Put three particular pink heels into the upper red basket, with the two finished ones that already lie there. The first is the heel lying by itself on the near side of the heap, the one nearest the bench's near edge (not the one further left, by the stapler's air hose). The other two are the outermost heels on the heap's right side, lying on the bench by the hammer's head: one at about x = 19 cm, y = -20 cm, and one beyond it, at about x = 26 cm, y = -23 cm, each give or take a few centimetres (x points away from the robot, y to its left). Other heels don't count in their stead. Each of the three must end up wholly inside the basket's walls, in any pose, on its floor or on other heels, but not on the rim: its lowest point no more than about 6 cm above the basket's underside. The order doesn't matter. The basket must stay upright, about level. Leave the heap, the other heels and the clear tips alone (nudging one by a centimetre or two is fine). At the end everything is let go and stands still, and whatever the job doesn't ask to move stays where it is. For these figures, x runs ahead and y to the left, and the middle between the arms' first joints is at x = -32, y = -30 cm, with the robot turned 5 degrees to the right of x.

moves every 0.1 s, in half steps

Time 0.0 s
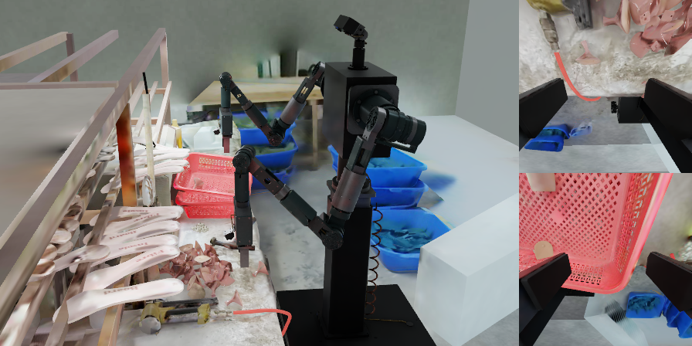C519 R464669798499600499487501599080e518661813 L488686590501600499491501600080e551669591

R494504483500498502500e499500492
R478516437498490504500e499502470 L500500504
R465530372495480508500e498504441 L500500504
R463534313493472513500e500502420
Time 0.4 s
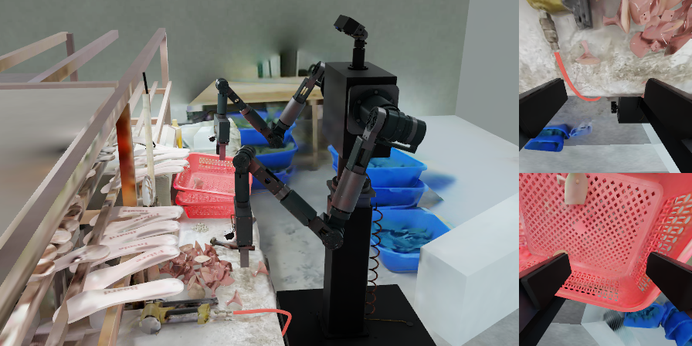C519 R458674778493600495476503597080e518661805 L488686590501600499491501600080e551669591

R473530270490466519500e503498408
R492518244488462521500e504492402
R516506242488462523500e506488406
R534496268488466521500e508486418
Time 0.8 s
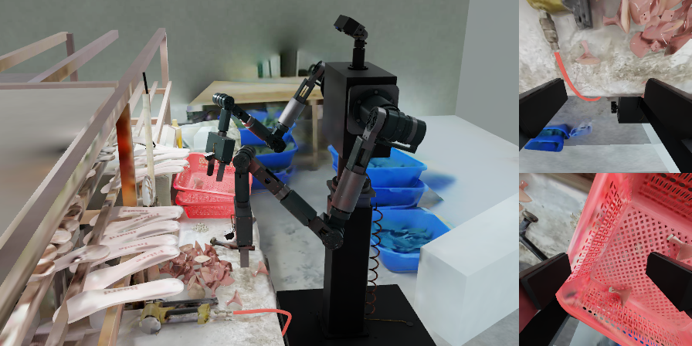C519 R456677732481597484453505588080e519660788 L488686590501600499491501600080e551669591

R541492319490472517500e507486436
R529492392493484511500e506492462
R512496463498496504500e501496486
R502500496
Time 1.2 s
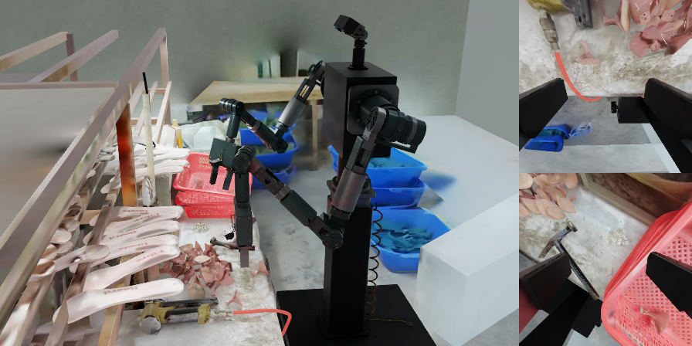C519 R462675706475594476440505580080e520658779 L488686590501600499491501600080e551669591

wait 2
R498502504
R498502504
hold
R499504492500498500500e498498498
R498512462498494500500e495492489
R493522427496488502500e490484481
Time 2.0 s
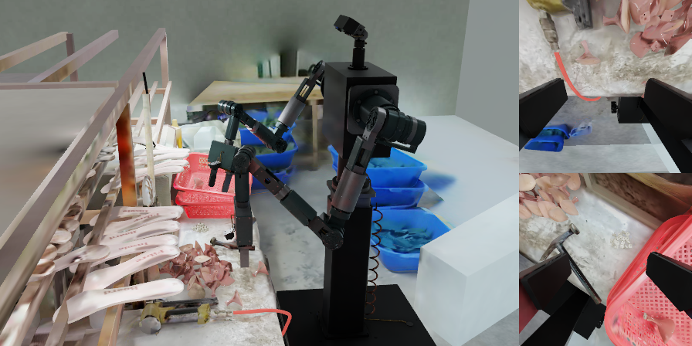C519 R461677703476594475440505579080e519658778 L488686590501600499491501600080e551669591

R496532399496484504500e487476472
R500542383495482506500e483470466
R503548378497480508500e484466462
R504556384497482508500e484462460
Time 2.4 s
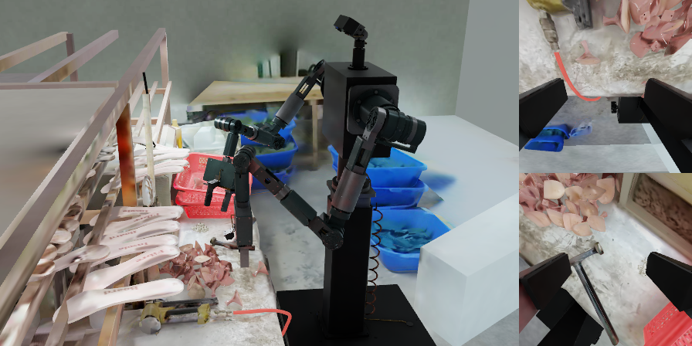C519 R461685679476592468429505570080e516652771 L488686590501600499491501600080e551669591

R504558398499484508500e486462462
R502556418501486508500e488464465
R499548436499490508500e491468471
R496538457499494508500e492476479
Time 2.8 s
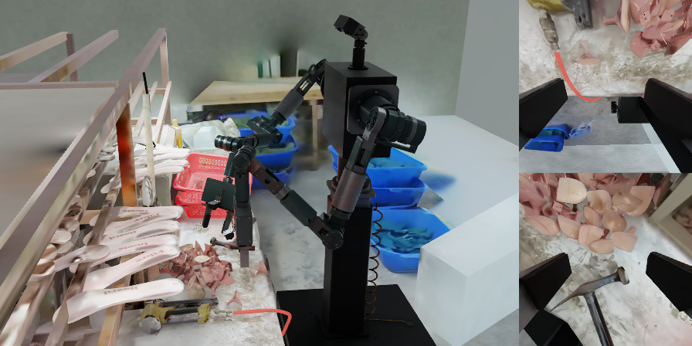C519 R461697659473589464422502562080e514644764 L488686590501600499491501600080e551669591

R496522479502496504500e495484487
R497508494e499492494
hold
hold
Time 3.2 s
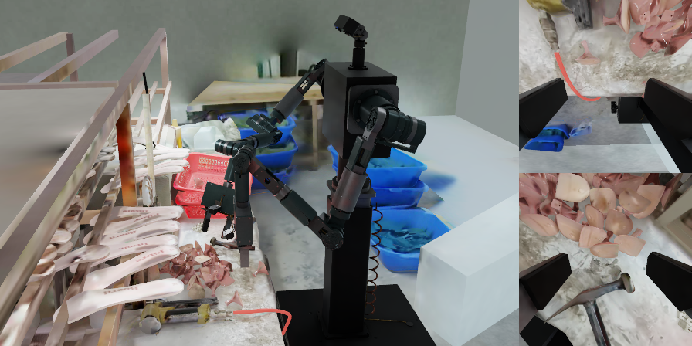C519 R461699657473589464421500561080e513642762 L488686590501600499491501600080e551669591

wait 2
R500512498498502502495
R501524494496504504495
R502520496498504504492
R502520496498502504492
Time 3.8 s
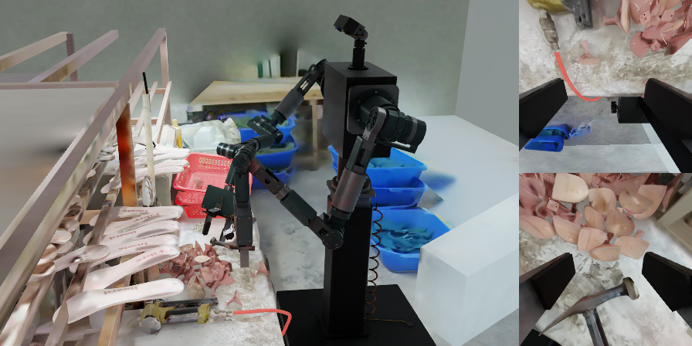C519 R460702655469587462422499563070e514644762 L488686590501600499491501600080e551669591

R501524492496502504492e497502506
R500520496498504502495e493496505
R496520498
R493522491
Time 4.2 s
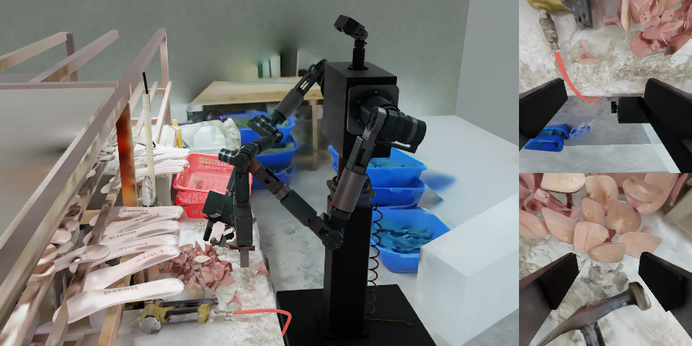C519 R460707654468587462423500564064e514644762 L488686590501600499491501600080e551669591

R497518494
R497518492
R493522489
R495516493
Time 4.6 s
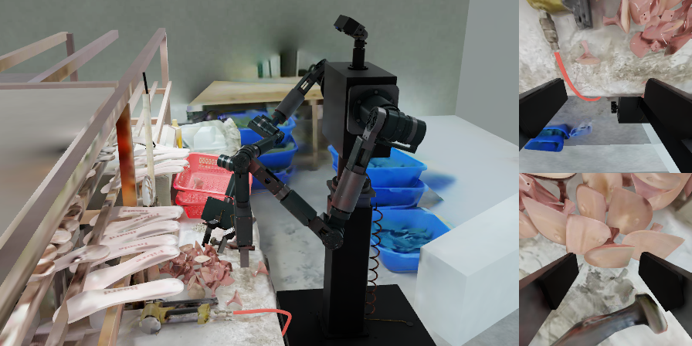C519 R459711653468587462423499564064e515643760 L488686590501600499491501600080e551669591

R496512496
R495512493
R496510496e492488495
R498506498e492490499
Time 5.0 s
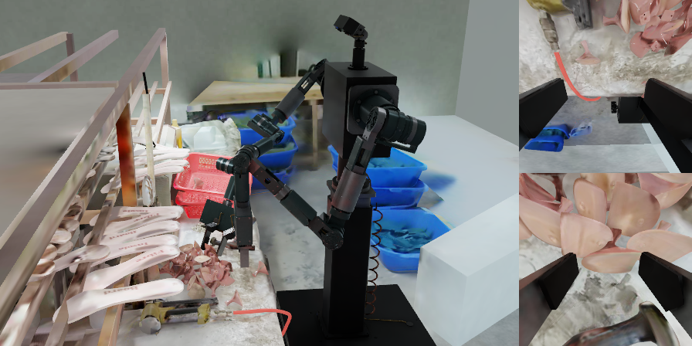C519 R458713652468587462423500564064e515641758 L488686590501600499491501600080e551669591

R498502500500500500495
R500500500500500500495
R500500500500500500492
R500500500500500500492
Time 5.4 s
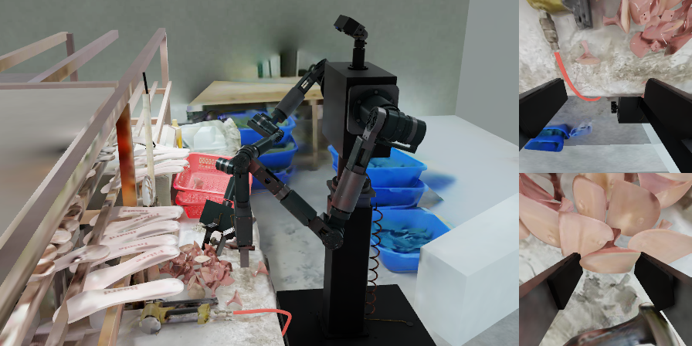C519 R458714652468587462423500564055e515641758 L488686590501600499491501600080e551669591

R500500500500500500492
R500500500500500500492
R500500500500500500492
R500500500500500500492
